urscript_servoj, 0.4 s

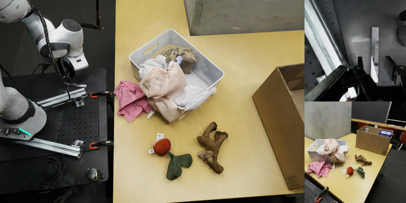R joints 20 2 27 -165 19 152 40, 168 215 81, -30 -6 -95, 19 98 -12, 40. Camera 530 -433 1041, 3 45 -89, 100 -7 0
servoj([0.3409, 0.0369, 0.4749, -2.8878, 0.3371, 2.6453, 0.7033])
rq_move(140)

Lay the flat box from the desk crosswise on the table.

servoj([0.3430, 0.0560, 0.4976, -2.8704, 0.3693, 2.6514, 0.6910])
